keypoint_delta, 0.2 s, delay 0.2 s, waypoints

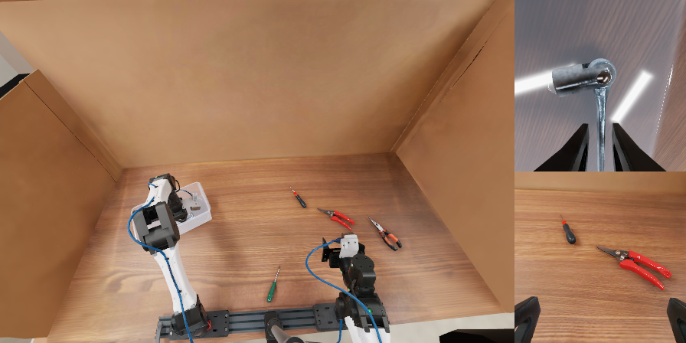R 271 768 279, -1 39 92, 100 -4 3, 94. L -371 879 427, 7 99 -16, 45 -17 -88, 19. Camera 900, -2 78 62, 100 3 0

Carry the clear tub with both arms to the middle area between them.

R482490515536520489456520491 L500470500502499496498501504
